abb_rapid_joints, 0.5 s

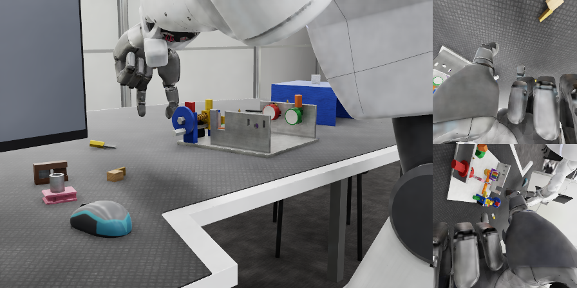R joints 122 -52 -36 78 -52 44 10, 460 -212 266, -51 41 -76, -86 -15 49, 56, tips -58 -64 198, -55 -131 199, -28 -79 94, -8 -80 88, 11 -86 81. L joints -9 -57 90 122 -128 37 -20, 359 288 114, -2 1 -100, 99 16 -2, 52, tips -55 68 193, -54 133 194, -26 85 90, -5 87 85, 13 92 75. Camera -397 926 251, 67 -72 -20, -73 -68 0
T_ROB_R: MoveAbsJ [121.9,-51.7,-36.2,77.9,-52.1,44.4,10.0], vmax, fine, tool0;
T_ROB_R: g_MoveTo 55.9;
T_ROB_R: Set_thumb [-58.5,-63.6,198.5];
T_ROB_R: Set_index [-55.1,-130.8,198.7];
T_ROB_R: Set_middle [-28.1,-78.8,94.2];
T_ROB_R: Set_ring [-7.5,-80.3,88.3];
T_ROB_R: Set_little [11.3,-86.3,80.9];
T_ROB_L: MoveAbsJ [-8.8,-57.2,90.4,122.4,-128.0,37.0,-20.1], vmax, fine, tool0;
T_ROB_L: g_MoveTo 52.5;
T_ROB_L: Set_thumb [-54.9,68.2,192.9];
T_ROB_L: Set_index [-53.9,132.7,193.8];
T_ROB_L: Set_middle [-26.5,84.6,90.3];
T_ROB_L: Set_ring [-5.0,87.1,84.7];
T_ROB_L: Set_little [12.7,92.3,75.1];

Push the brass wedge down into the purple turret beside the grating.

T_ROB_R: g_MoveTo 58.3;
T_ROB_R: Set_thumb [-58.2,-64.4,198.4];
T_ROB_R: Set_index [-55.0,-130.6,198.7];
T_ROB_R: Set_middle [-28.1,-78.7,94.4];
T_ROB_L: MoveAbsJ [-11.3,-60.8,91.5,119.7,-129.0,34.0,-19.0], vmax, fine, tool0;
T_ROB_L: g_MoveTo 55.4;
T_ROB_L: Set_thumb [-54.6,68.9,192.8];
T_ROB_L: Set_index [-53.6,131.9,193.7];
